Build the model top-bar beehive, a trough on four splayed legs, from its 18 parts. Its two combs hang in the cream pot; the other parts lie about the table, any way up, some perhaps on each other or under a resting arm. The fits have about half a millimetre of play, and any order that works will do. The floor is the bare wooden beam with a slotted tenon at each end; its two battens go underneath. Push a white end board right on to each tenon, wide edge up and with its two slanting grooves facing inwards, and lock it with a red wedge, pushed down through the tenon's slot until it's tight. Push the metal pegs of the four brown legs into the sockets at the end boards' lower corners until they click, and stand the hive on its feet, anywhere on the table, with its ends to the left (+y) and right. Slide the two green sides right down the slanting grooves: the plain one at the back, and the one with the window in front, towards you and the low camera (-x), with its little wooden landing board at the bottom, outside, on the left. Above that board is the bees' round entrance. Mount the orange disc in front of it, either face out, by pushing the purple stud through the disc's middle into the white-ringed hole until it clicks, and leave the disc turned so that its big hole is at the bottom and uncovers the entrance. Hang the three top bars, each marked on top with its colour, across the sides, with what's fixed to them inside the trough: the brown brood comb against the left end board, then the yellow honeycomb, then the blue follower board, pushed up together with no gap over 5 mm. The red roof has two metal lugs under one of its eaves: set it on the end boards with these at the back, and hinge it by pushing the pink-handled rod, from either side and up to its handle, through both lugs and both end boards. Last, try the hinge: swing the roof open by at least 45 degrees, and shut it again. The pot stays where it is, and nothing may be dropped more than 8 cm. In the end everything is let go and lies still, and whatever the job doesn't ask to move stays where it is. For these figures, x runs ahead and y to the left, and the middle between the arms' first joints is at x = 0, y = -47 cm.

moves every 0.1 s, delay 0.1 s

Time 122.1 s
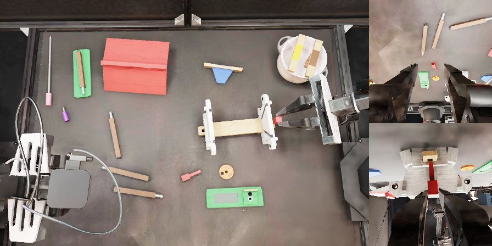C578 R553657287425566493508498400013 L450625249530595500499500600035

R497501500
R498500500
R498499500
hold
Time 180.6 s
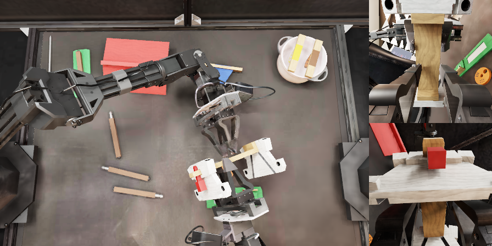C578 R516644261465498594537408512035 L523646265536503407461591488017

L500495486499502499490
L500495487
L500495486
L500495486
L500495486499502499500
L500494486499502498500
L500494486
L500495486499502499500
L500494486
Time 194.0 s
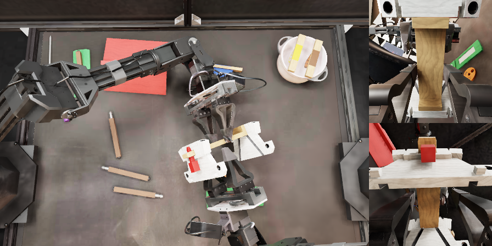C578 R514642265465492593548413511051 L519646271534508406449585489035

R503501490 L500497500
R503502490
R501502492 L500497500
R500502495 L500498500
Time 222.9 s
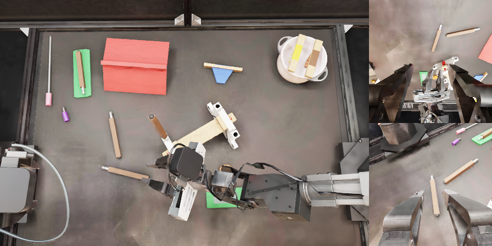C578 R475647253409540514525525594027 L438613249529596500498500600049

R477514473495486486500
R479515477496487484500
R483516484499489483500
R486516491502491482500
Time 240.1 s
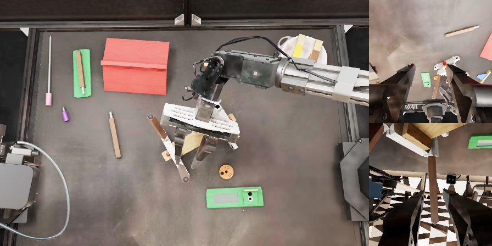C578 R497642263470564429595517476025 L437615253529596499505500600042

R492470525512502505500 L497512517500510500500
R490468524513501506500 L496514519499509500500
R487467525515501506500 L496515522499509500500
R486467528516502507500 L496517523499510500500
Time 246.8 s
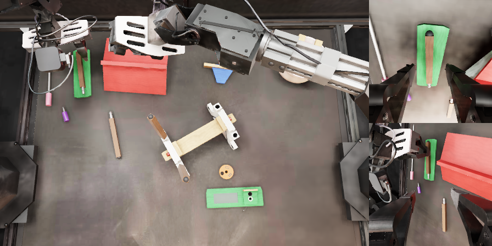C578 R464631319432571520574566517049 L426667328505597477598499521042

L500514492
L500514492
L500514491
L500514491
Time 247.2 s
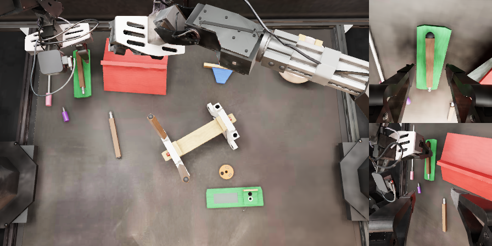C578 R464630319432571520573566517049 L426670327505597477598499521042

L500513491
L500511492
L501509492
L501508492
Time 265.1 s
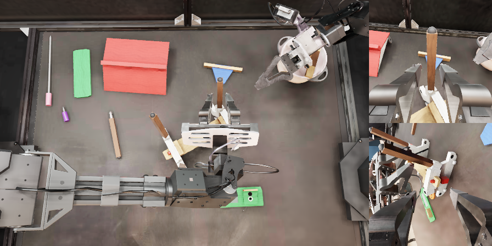C578 R538644303423548458530586542046 L516645297506547588599489499025

R497484502500499500504 L500464482498502492500
R494467504501498499500 L499445492498501485500
R482455507507493497500 L494430498497500479500
R472453507512489495500 L490430500496501479500
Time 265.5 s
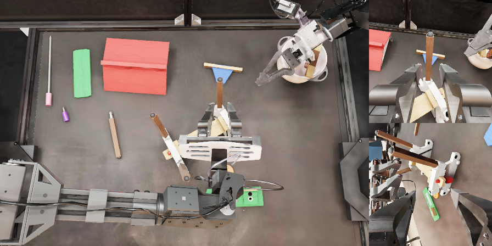C578 R536636305425549456532585542049 L516632290512547587597477499025

R465465505513487495500 L487437498496502480517
R464475505514488495500 L483447497495501482517
R467485505513490495500 L484456496495501485510
R464490505513491496500 L479464494494500486500
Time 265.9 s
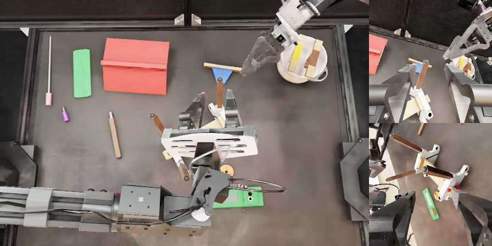C578 R525627306435561454529576559049 L511615289523548585591458499041

R461493505514491496500 L475469493492500485500
R462495503513492497500 L475473493492500486500
R461496501513493498500 L472484492490500489500
R459495500513493499500 L469494489489499491500
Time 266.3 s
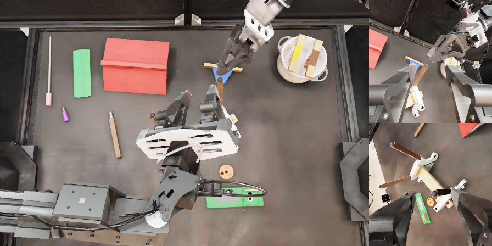C578 R512626306443570457526565572049 L503607287530551581583445504041

R457495500513493499500 L468500487488499491500
R456494496513493500500 L469510486488499494500
R456493494513494501500 L469518488489498497500
R456492493513495502500 L470523488489498499500
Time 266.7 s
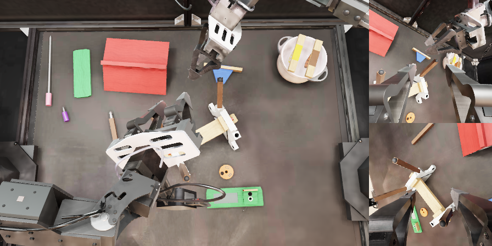C578 R498626304448577463520554582049 L491610283532559574579440514041

R458491491513495503500 L472528488491498501500
R460491490512496503500 L474532488492498503500
R463490490511496503500 L476533490493498504500
R468491491509497504500 L477534491494498506500
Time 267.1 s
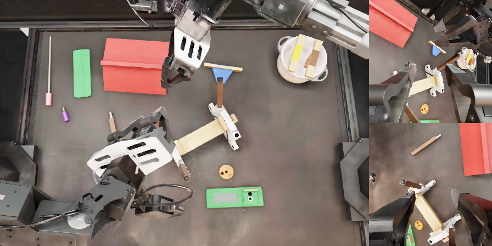C578 R486625300449580470514542589049 L482620279528567569580444521041

R473493491508497504500 L478535492495499507500
R476492492507498504500 L479536493495498508500
R481493494505499503500 L480536494497498509500
R485497495504500503500 L480538495498499511500
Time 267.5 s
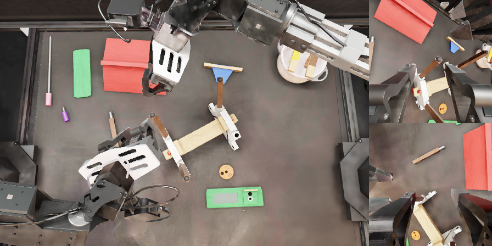C578 R478625296448581473509536593049 L475631277521572566584452526041

R489499497504500503500 L481541494499500513500
R492498498503500503500 L480542496500500515500
R495497499 L479543497500500516500
R497497499 L480541498501500515500
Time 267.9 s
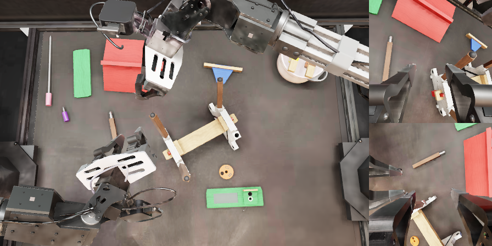C578 R476625296447581475509534594049 L468643275509574566590466526041

R498497499 L478540499501500516500
R497497499 L477539499502500517500
R497497499 L478535500502500516500
R497497498 L480529500501501514500
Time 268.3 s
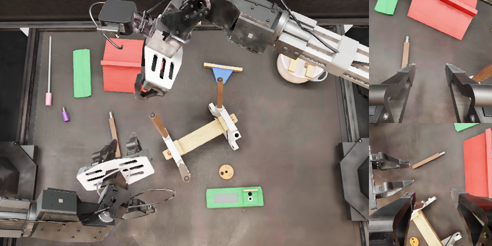C578 R476625296447581476509534594049 L462655275497573568595481525041

R499497499 L481524500501501512500
R500498500 L483520500501500510500
L486517500501500509500
L489512500500500507500
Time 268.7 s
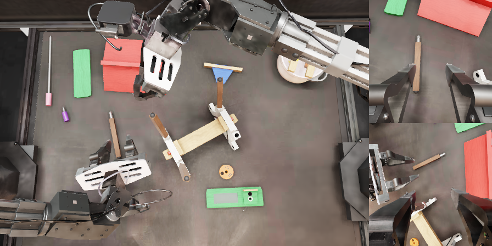C578 R475625295446581476508534594049 L458661275490572569597490524041

L490511500500500506500
L489511500500500506500
L488511500501500506500
R500498501 L489511500500500506500
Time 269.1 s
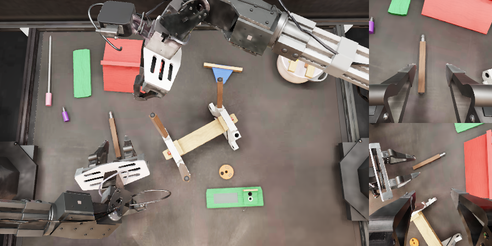C578 R476625295446581476509534594049 L456663275487571569597494524041

R500498500 L488511501500500507500
L491509500500500505500
R500496500 L492507500500500504500
R500497500 L494506500500500503500
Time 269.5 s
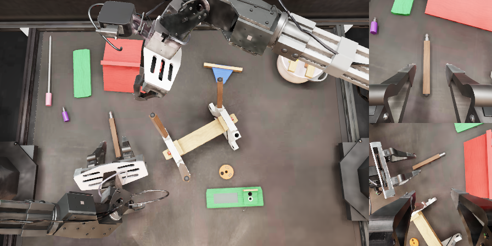C578 R476625295446581476509534594049 L454664275485570569597497524041

R500498500 L494505500500500503500
L494505500500500503500
L496504500
L498502500
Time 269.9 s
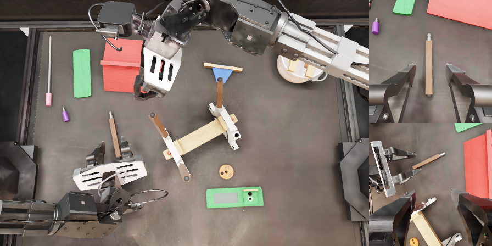C578 R476626295446581476509534594049 L453665275484570570597499524041

L499501500
R500498500
R500498500
hold
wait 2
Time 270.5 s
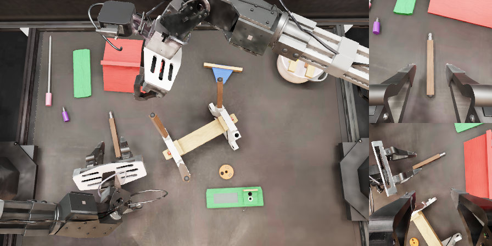C578 R476625295446581476508534594049 L453666275483570569597499524041

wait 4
L499504505
L498509509
L497513513
L497512515
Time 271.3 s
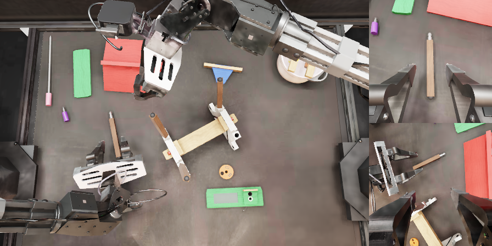C578 R476625295446581476508534594049 L452668277484570570597500522041

L497509511
L497507509
L497507508
L498507508
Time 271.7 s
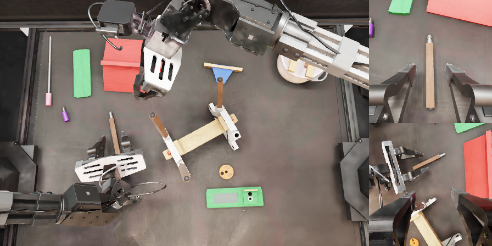C578 R476625295446581476508534594049 L452671280484570570597500522041

L498506506
L498505506
L498506506
L497505506
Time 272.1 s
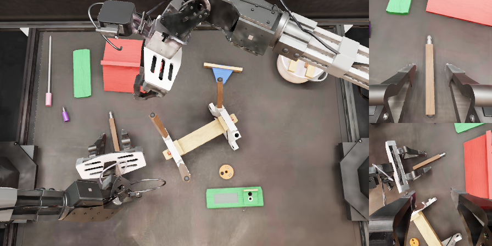C578 R476625295446581476508534594049 L451672281484570570597500522041

L498504505
L498503504
L498502503
L498502502
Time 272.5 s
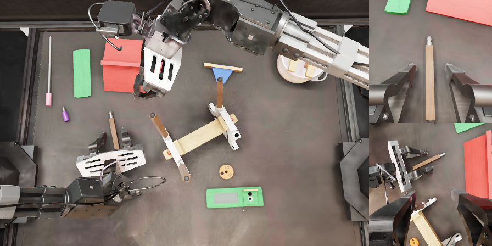C578 R476625295446581476508534594049 L451673282484570570597500522041

L499501502
L499501502
L499500502
hold
hold
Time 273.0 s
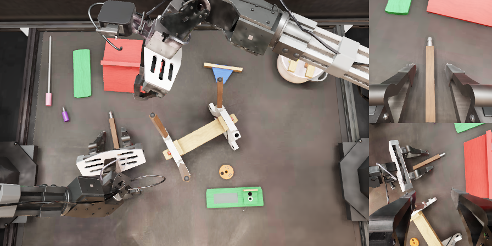C578 R476625295446581476508534594049 L451674283484570569597500523041

L500500500500500500460
L500500500500500500460
L500500500500500500472
L500500500500500500489
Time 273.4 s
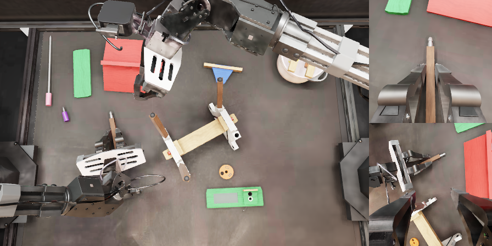C578 R476625295446581476508534594049 L451674283484570569597500523011

L500500500500500500489
L500500500500500500489
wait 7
R511496498500501502496 L498485500
R522494494500502503500 L497470500
R520493494500502503500 L498469500
R525493496501503504500 L489470501500499499490
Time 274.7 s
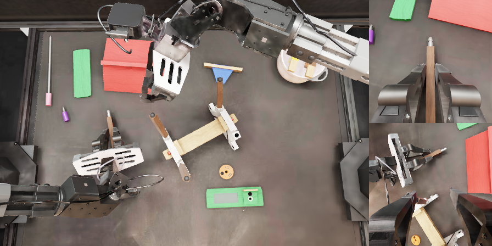C578 R480624293444580476508534594047 L450669283483570570597500523011

R531495494501503505500 L479471501500498500490
R535493493501504506500 L473468501
R536497492500504505500 L472467502500497500490
R537500492500504505500 L471467502499497499490
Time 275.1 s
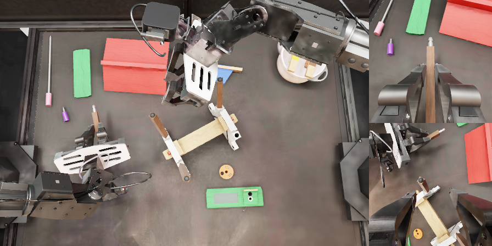C578 R491620291439576480509533594046 L443659284482570569597500525011

R537502492500504505500 L471468502498497499490
R538505491500504505500 L476466501496496498490
R539508491499504505500 L481463501494494497490
R537511492499504504500 L485462501493493496490
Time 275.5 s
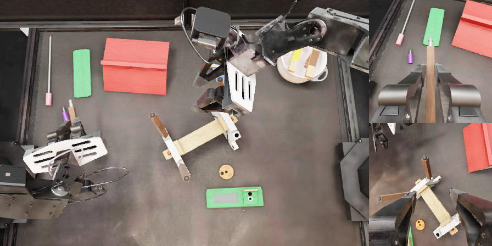C578 R506618287431571483510532594046 L433646284480572566596500530011

R536515492499505504500 L499465499490493494490
R537518491499505504500 L513466497488494491490
R535520492499504503500 L519469497488494491490
R534523492499504503500 L527474495488495490490
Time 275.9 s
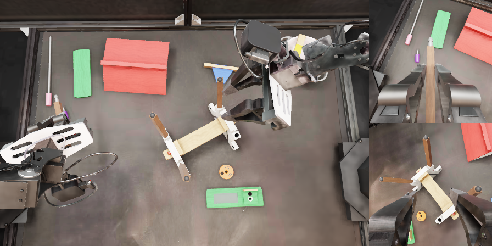C578 R519620284425566487512531594046 L434635284481581555593497537011

R534527492499505503500 L534477495488495490490
R532529493499505502500 L535480495488495491490
R532531492498504502500 L538483495488495491490
R532534492497504502500 L541484495487496491490
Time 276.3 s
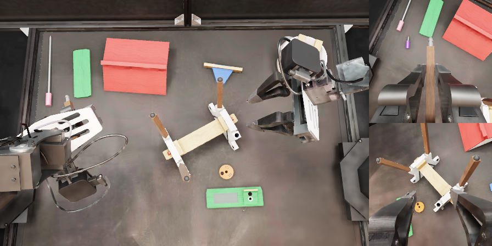C578 R531626281421561492513530595046 L444628282487590542590493544011

R530535493497504502500 L542486495488497491490
R528532493497504501500 L543486495488496490490
R526532493496504501500 L544486495488496490490
R524530493496503501500 L543486495488496490490
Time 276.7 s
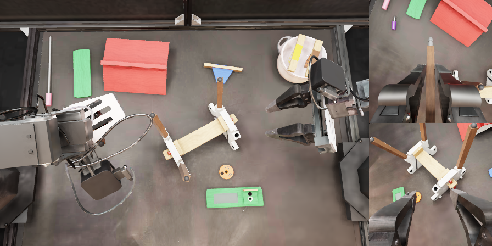C578 R541634278418557496515529595046 L458624281494596529587491549011

R521527494496503501500 L543485495487496490490
R518525494496503500500 L545484495487496490490
R516523494496502500500 L544486494488496490490
R514521494495501499500 L544484495488496490490
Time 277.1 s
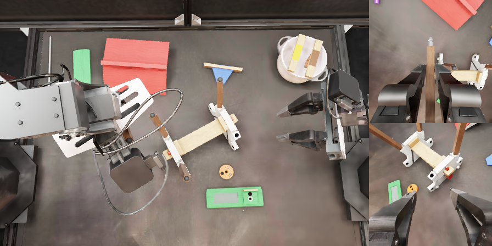C578 R547639277416554499517528595046 L471621280502599515582490556011

R512520494495501499500 L545484495487496490490
R511518494495501499500 L543484494487496490490
R507514496495501499500 L544486494488497489490
R504512497495501498500 L546487493488497489490
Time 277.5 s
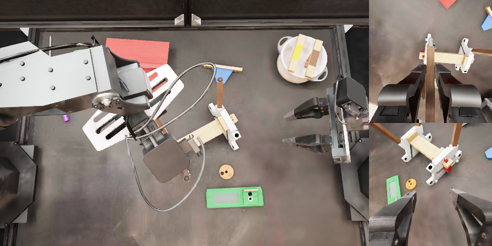C578 R551642276415552500517529594046 L485618278511599501579491561011

R502511497495500498500 L546487494488496489490
R502511497495500498500 L545490493487496489490
R501510497495500498500 L546493493487497489490
R502511497495500497500 L546494494488497489490
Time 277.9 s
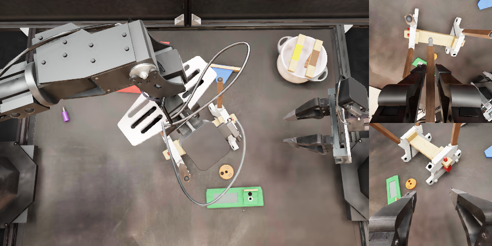C578 R551643276415552500518529594046 L500618277521597487575493566011

R501508498497500498500 L545499493489498490490
R501505498 L544504493490498490490
R500503499 L542506492490498491490
L538511493491499492490
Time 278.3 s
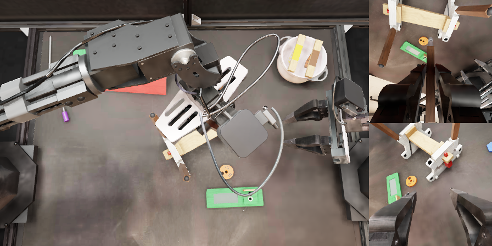C578 R551644276416554498518532593046 L514623275528593477572495569011

L535514493493500492490
L532517494494501493490
L529516494495501493490
L525513494496501494490
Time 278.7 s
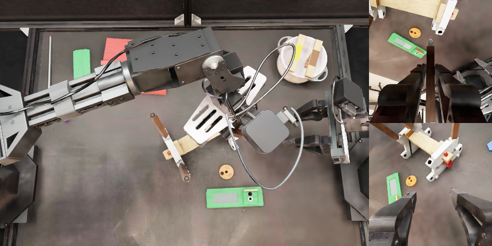C578 R551644276416554498518532593046 L523632274531590471572498570011

L522508496497501494490
L516499495498502495490
L512498497499501495490
L510497498499501495490
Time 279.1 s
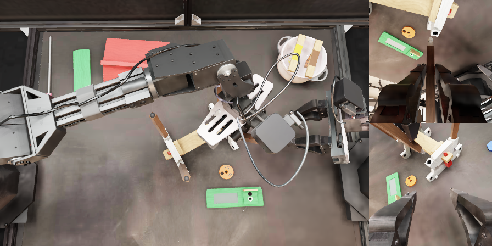C578 R551645276416554498519532593046 L528640273532589468572499569011

L509498498499501495490
L507499497498501496490
L506496497499501496490
L505495499499501496490
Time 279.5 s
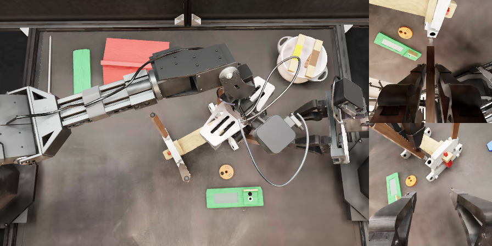C578 R551645276416554498518532593046 L529642273533588467572498569011

L503495499499501496490
L502498500499500497490
L503496500499500497490
L502494500500501497490
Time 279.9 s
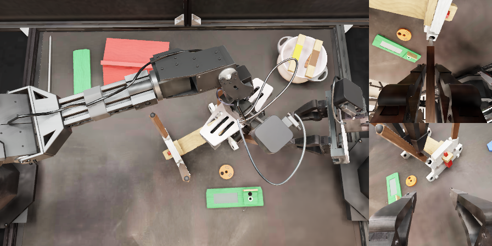C578 R551645276416554498518532593046 L530645274534588467572498569011

L502491498500501497490
L502491498
L503488498500500497490
L503489497499500497490
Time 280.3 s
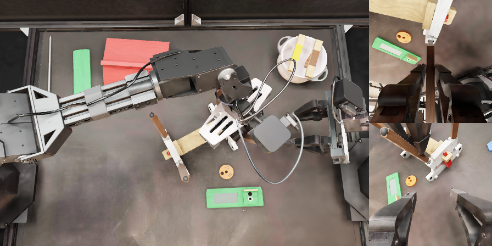C578 R551645276416554498518532593046 L529646274533588467573498569011

L504488497499501497490
L503488499500501497490
L503489499500500497490
L502491499
L502491499
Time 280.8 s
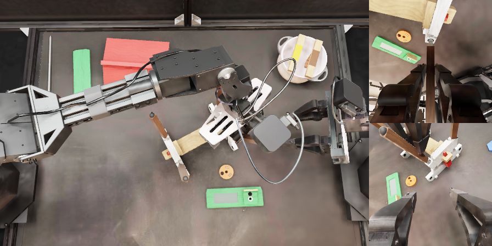C578 R551645276416554498518532593046 L529645274534588466573498569011

L502493499
L501493499
L500497499
L500497500
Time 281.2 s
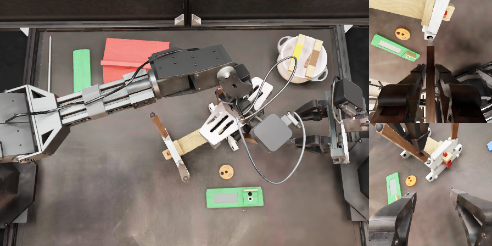C578 R551645276416554498518532593046 L530644274535587466572497569011

L501499499
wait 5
L499502499
L498504499499500500490
L498504499
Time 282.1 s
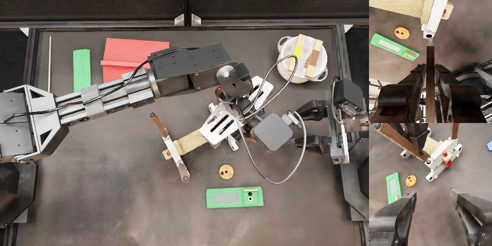C578 R551645276416554498518532593046 L530643274536587467572497569011

L498502499
hold
L498501499
L498501500
L498503500
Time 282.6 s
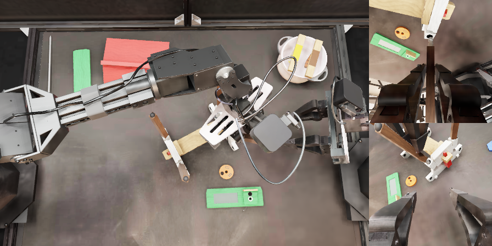C578 R551645276416554498518532593046 L530644273536587466572497569011

L499503500
L499503501
L498503501
L498503501
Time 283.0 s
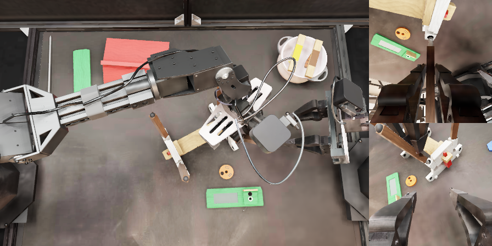C578 R551645276416554498518532593046 L530644273536587466573497569011

L498506502
L497510504
L498510503
L497514504
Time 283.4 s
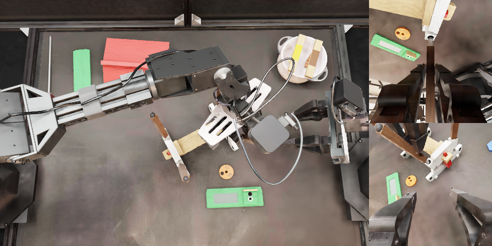C578 R551645276416554498518532593046 L530644273537586466573496569011

L497516505
L497517505
L496519505
L500500500500500500490
